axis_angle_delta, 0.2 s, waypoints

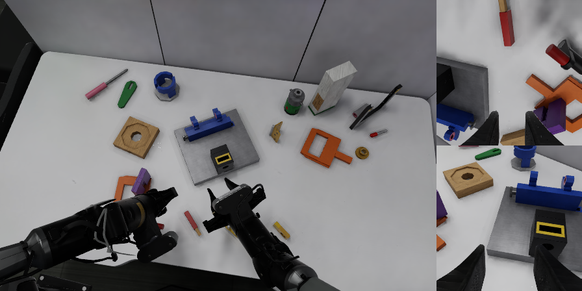R 297 -17 132, 68 57 -47, 65 -76 1, 38. L 235 111 153, 37 -12 -92, -54 78 -32, 20. Camera 101 -46 870, 38 6 -92, 16 -99 0

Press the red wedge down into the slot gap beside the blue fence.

right position: -2.2 1.4 -2.3; rotation: -0.51 0.85 0.08 4.7; gripper: 3.9
left position: -0.8 1.3 2.1; rotation: -0.67 -0.67 -0.31 6.6; gripper: 1.9
